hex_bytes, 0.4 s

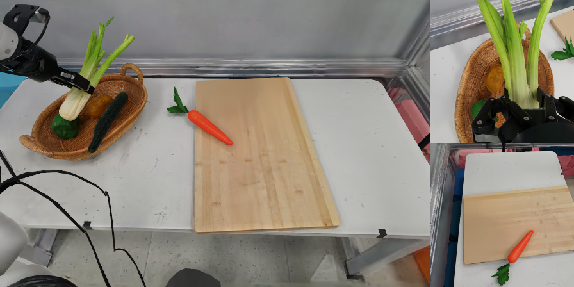R -380 449 556, 24 87 43, 92 -6 -40, 58. Camera 619, -2 78 62, 100 2 0

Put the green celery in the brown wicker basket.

7B770C7C982583A794CFA
